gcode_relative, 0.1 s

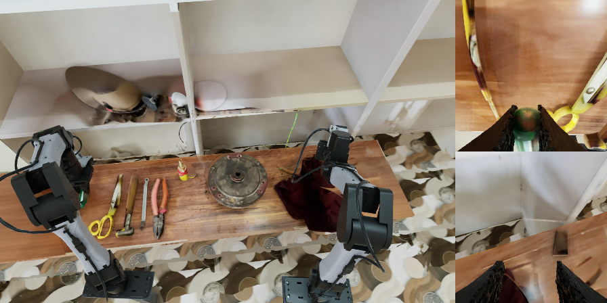R 479 -398 106, 79 -24 -57, -24 -97 6, 48. L 279 476 75, -23 -1 -97, 15 -99 -2, 21. Camera -128 -43 963, 55 2 -83, 4 -100 -1

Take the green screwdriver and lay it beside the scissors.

T1 G91 G1 X9.0 Y-15.4 Z-7.9 A0.5 B0.4 C-1.5 S49.3
T2 G91 G1 X-0.7 Y-0.2 Z-8.7 A-0.2 B0.1 C0.0 S0.0
